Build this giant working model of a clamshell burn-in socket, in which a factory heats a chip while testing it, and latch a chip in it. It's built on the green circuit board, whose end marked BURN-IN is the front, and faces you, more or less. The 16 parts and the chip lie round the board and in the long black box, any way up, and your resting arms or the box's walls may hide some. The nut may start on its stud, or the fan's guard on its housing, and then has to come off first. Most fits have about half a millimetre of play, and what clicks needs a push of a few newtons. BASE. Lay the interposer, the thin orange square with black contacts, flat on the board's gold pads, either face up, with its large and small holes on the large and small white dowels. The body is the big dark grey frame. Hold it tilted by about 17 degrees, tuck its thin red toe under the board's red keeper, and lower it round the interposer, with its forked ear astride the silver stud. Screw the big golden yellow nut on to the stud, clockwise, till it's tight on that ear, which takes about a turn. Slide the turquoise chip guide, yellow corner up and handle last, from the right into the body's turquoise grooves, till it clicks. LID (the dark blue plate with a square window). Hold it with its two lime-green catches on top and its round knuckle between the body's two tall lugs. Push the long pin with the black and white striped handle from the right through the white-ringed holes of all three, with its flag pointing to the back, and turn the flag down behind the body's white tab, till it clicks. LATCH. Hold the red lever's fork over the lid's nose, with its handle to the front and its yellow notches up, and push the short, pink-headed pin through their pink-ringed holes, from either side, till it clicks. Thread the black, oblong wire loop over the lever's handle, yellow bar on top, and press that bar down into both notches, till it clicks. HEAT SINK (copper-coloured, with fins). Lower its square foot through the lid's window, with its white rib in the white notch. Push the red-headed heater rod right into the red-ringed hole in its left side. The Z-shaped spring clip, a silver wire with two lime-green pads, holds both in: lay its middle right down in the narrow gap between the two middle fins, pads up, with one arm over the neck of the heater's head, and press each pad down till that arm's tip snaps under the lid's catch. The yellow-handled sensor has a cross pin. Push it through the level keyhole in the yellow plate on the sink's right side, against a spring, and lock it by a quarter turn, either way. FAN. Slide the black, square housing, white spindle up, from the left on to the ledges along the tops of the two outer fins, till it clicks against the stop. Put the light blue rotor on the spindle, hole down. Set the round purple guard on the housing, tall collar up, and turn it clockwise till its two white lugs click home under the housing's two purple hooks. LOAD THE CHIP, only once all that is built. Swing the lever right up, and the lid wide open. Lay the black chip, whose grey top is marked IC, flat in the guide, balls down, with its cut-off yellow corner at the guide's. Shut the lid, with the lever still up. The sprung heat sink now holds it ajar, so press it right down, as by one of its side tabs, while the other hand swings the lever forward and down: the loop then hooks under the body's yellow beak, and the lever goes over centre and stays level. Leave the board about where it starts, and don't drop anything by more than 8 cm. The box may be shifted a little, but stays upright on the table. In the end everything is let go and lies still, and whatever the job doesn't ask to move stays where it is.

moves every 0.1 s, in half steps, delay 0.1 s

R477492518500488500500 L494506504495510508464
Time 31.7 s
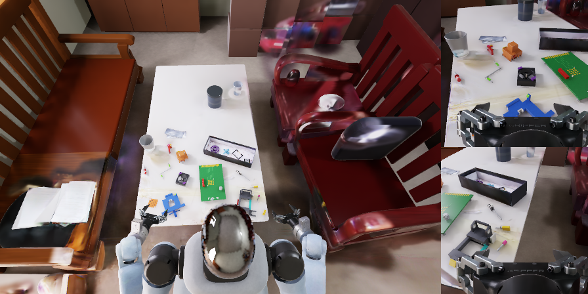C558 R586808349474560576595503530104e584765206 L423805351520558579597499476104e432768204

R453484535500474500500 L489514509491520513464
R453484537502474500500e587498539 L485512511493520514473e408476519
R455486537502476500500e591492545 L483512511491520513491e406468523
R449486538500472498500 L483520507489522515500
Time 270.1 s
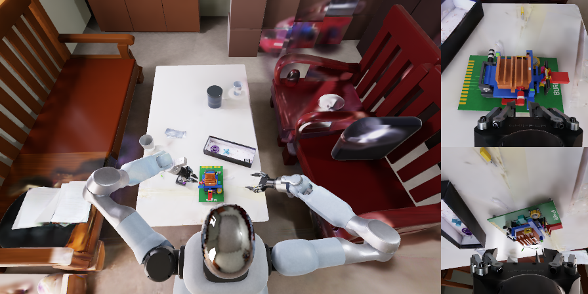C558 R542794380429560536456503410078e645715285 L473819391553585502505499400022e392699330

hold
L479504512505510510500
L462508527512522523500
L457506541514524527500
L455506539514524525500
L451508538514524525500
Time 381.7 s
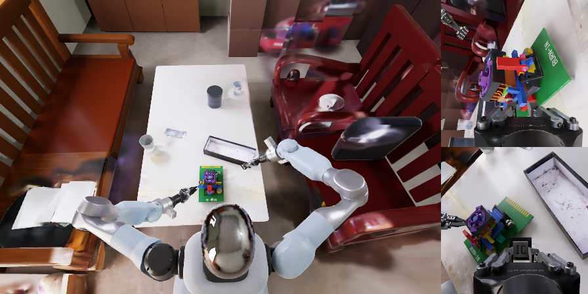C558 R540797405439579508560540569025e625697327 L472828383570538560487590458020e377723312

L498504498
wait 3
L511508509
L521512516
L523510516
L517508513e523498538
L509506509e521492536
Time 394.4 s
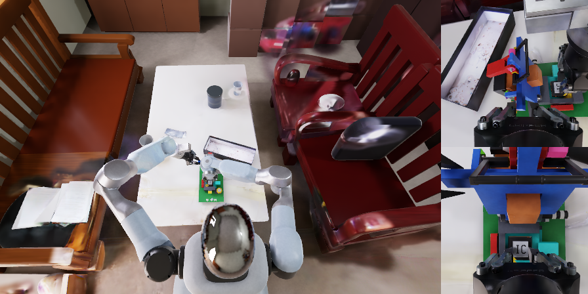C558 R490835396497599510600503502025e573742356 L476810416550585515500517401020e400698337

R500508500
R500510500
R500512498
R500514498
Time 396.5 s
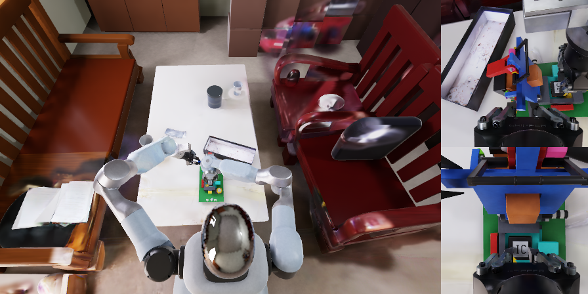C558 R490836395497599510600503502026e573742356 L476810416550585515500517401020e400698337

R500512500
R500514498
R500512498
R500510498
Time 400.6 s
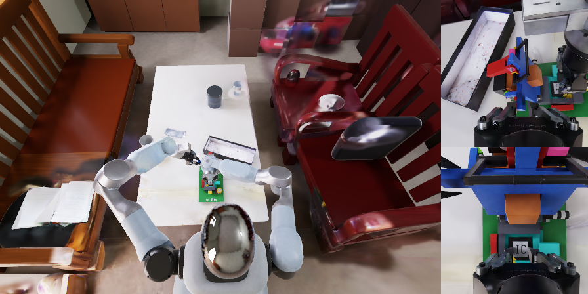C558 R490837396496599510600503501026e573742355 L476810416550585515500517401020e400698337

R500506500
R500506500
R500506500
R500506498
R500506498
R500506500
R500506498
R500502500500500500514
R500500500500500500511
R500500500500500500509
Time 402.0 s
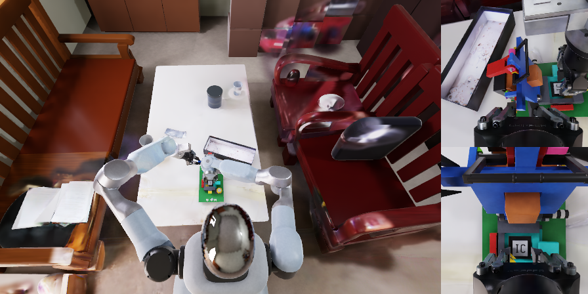C558 R490836395497600509600503502035e573742356 L476810416550585515500517401020e400698337

R500426494
R496448500
R496482500
hold
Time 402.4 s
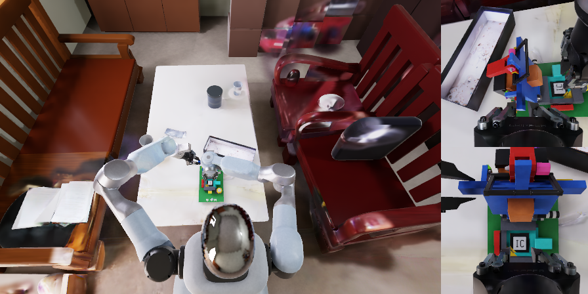C558 R490826395496599510600503502035e576737356 L476810416550585515500517401020e400698337

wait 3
R501498490504484500500
R499492482508470499500
R498490476510464499500
R496490476510462499500
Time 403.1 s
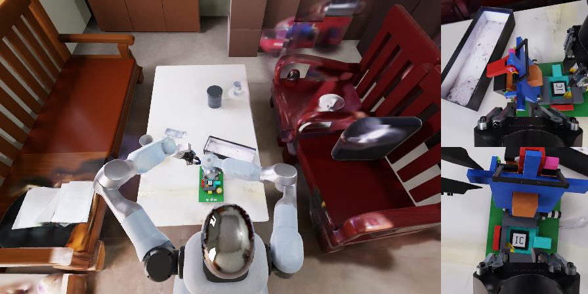C558 R490825392495599513599503515035e578736356 L476810416550585515500517401020e400698337

R502492476510462497500e520464504
R502492476510462499500e518454503
R506490478512462499500
R506492476510464497500
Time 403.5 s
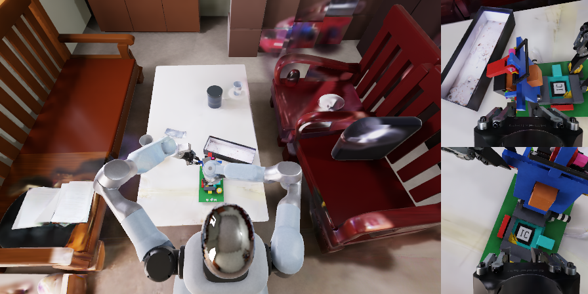C558 R490823388491598520590499544035e582729356 L476810416550585515500517401020e400698337

R500492472510464499500e514462501
R500490476510464499500e514452501
R506490476510462497500
R504492476510462497500
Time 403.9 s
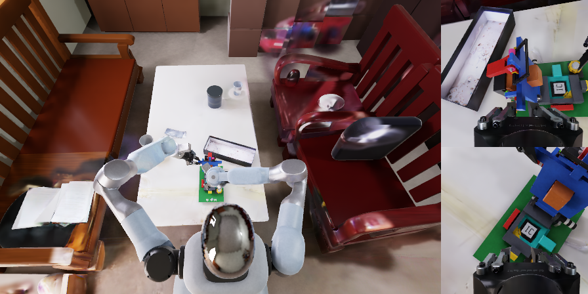C558 R490821383486596524575494565035e586722356 L476810416550585515500517401020e400698337

R504494474510464499500e512456497
R502494474510464499500e508446499
R506490478512464497500
R506492474510462497500
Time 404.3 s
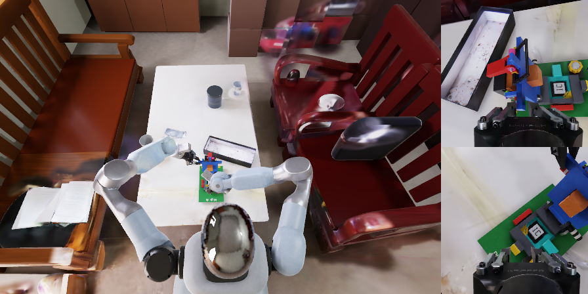C558 R490819379480594528556487582035e589715355 L476810416550585515500517401020e400698337

R504494472508462497500e508454495
R506494474510464497500e502446496
R506492478512464499500
R506492474508464499500
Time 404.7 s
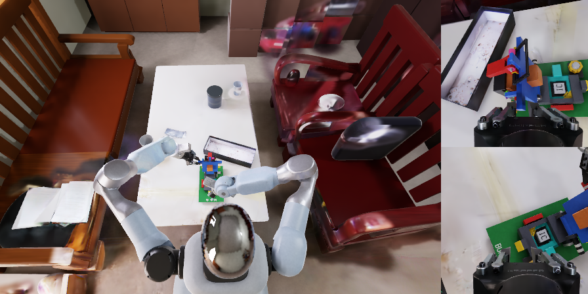C558 R490818374473592529532480593035e590707354 L476810416550585515500517401020e400698337

R505496482504480496500e490452497
R505496486506484496500e478442500
R503494488508476499500
R505498486506478498500
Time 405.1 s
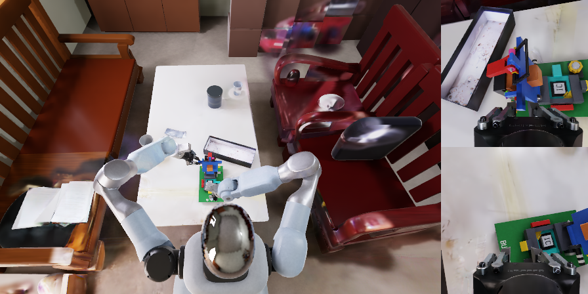C558 R491816371469591528515476596035e589699353 L476810416550585515500517401020e400698337

R505500492502488498500e478454498
R503498490502488498500e468444498
R504494494506484498500
R505498490506482498500
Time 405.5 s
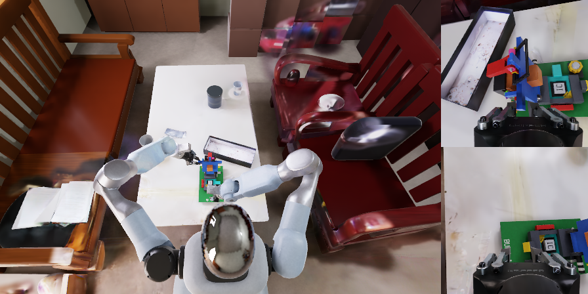C558 R491816369467590527507473596035e586692353 L476810416550585515500517401020e400698337

R503498488504482498500e474456494
R503498492502490498500e466452495
R506498500
R504502500
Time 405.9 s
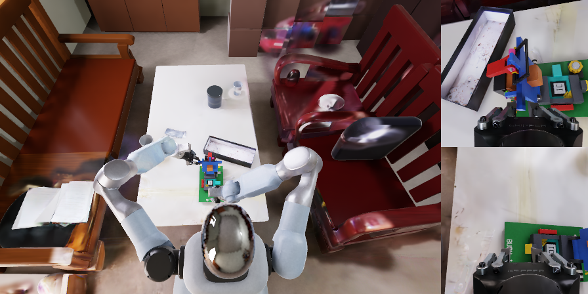C558 R491815367465590526498471596035e583686352 L476810416550585515500517401020e399698337

hold
hold
L502498476514502497500
L501494454529504494500
L505500430531508492500
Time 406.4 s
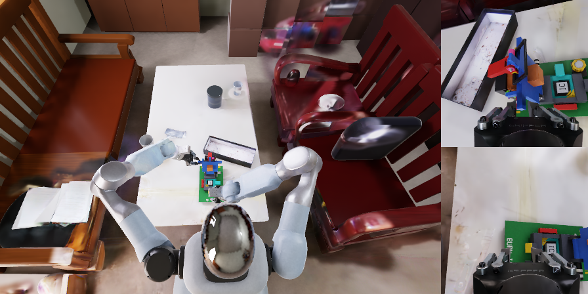C558 R491816367466590526498471596035e582685352 L476809415551583522501525403020e396697333

L512506427531510492500
L509516429531512492500
L509520431531512492500
L507528436529510494500
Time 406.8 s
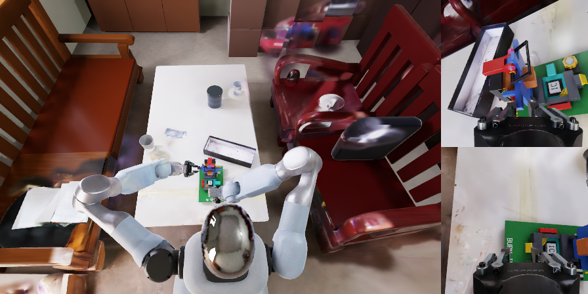C558 R491816367466590526498471596035e582685352 L476810403557571541495552415020e384700320

L507536436529510494500
L504542444531510494500
L502548450528510496500
L501554458528510496500
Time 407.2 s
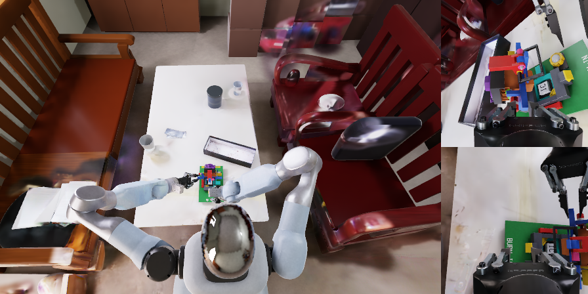C558 R491816367466590526498471596035e582685352 L477816394562560551492569429020e379707315

L501556464530510496500e500556506
L496540478516506499500
L497536488514504501500
L500528498522506500500
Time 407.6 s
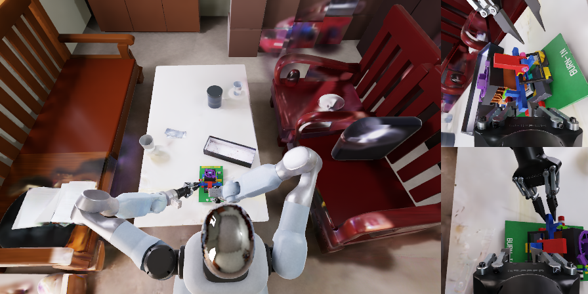C558 R491816367466590526498471596035e582685352 L477824388567549556489581443020e379715316

L501532492514504499500
L498526496512504501500
L500522500514504501500
L500520502510502499500
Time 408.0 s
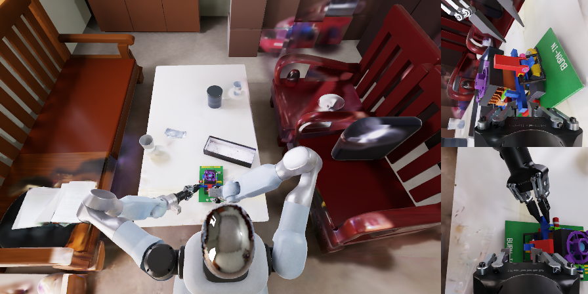C558 R491816367466590526498471596035e582685352 L477829387569542559487587453020e381721319

L500518500506502500500e518508525
L500516500e520500528
L498518498
L496518498
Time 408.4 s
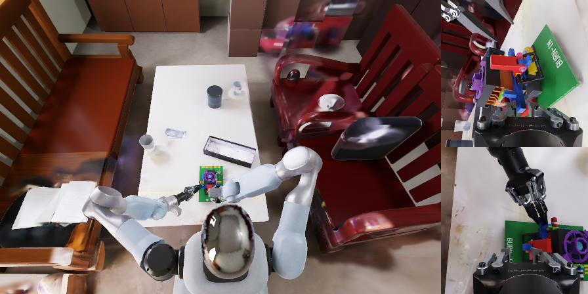C558 R491816367466590527498471596035e582685352 L478831387570539560487589457020e384723323

L496520498
L496522496e516504521
L496520496e515500519
L496516494
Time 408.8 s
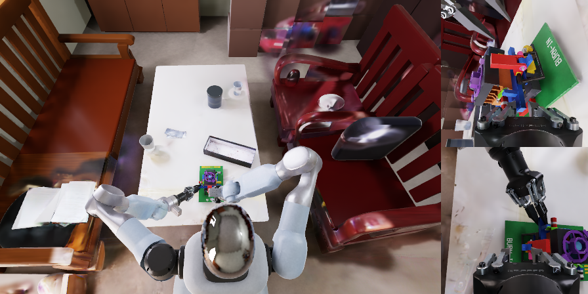C558 R491816367466590527498471596035e582685352 L478833388570538561488590458021e385724325

L495514492
L495514492
L495514492
L495514492
L495514492
L495514492
R500500530 L495514492
R497500560 L495514492
R500498576 L495514492
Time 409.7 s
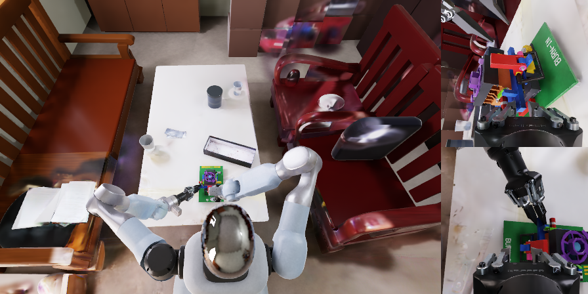C558 R491816370466590526497472596035e582685352 L478833388570538561488590458021e386724326

R494514552 L495514492
R490530529 L495514492
R490526495 L495514492
R496510480 L495514492
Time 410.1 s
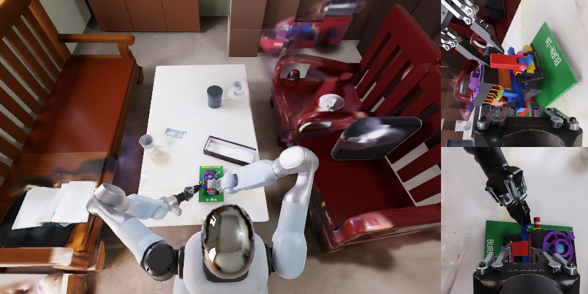C558 R489819380466590527498470595035e580687353 L478833388570538561488590458021e386724326

R499504460 L495514492
R498502448 L495514492
R498508446 L495514492
R500514450 L495514492
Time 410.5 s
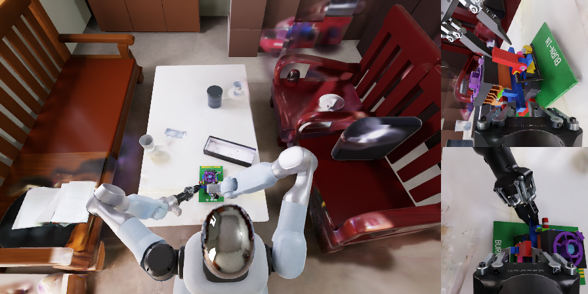C558 R489819374466590528498470595035e579688354 L478833388570538561488590458021e386724326

R501524454 L495514492
R501526460 L495514492
R502522470 L495514492
R500520478 L495514492
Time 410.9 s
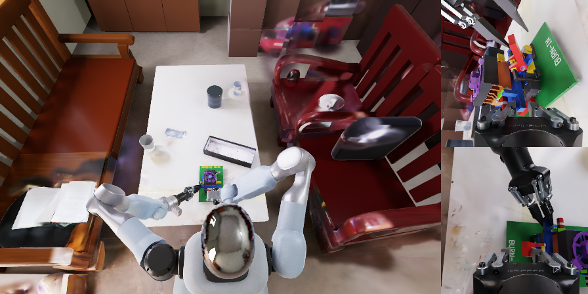C558 R489823367466590528498470595035e579691355 L478833388570538561488590458021e386724326

R499520482 L495514492
R501518484 L495514492
R501514488 L495514492
R501514490 L495514492
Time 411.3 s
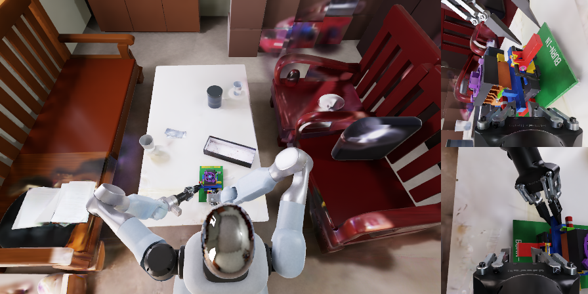C558 R489826365466590527498470596035e578694356 L478833388570538561488590458021e386724326

R501514490 L495514492
R500514494 L494514494
R500514494 L494514494
R500508496 L495514492
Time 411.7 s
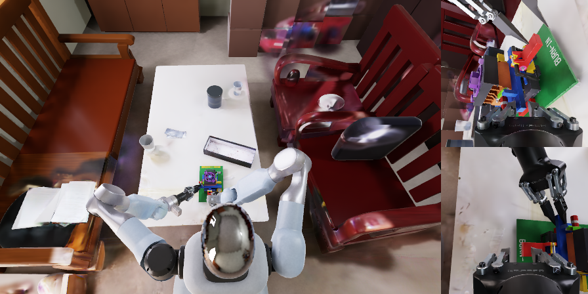C558 R489829364466590527498471596035e577696356 L478833388570538561488590458021e386724326

R500504496 L495514492
L495514492
L495514492
L495514492
L495514492
L495514492
L495514492
L495514492
R504488496 L495510492
R506474494 L495506492
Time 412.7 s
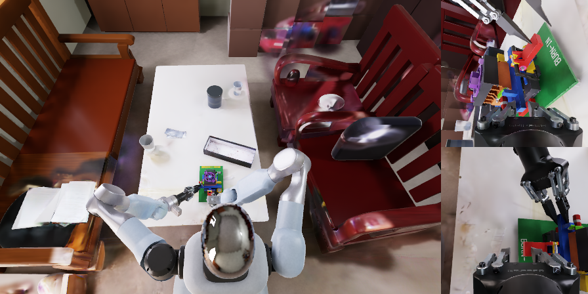C558 R489829363466590527498471596035e577696356 L478833388570538561488590458021e386723326

R509466491 L494502494
R509466491 L496498494
R511462487500500500520 L498496494e505484508
R511454487500500500520 L498494494e507482509
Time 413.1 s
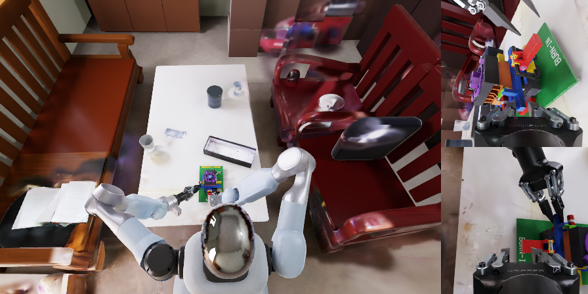C558 R492822362466590527498471596041e580690354 L477832388569539561487589457021e385721325

R513448485500500500513 L483486481
R513446485e512440473 L468478470
R513444483e508434469 L460458469500500500534
R515444485 L466440471500500500534
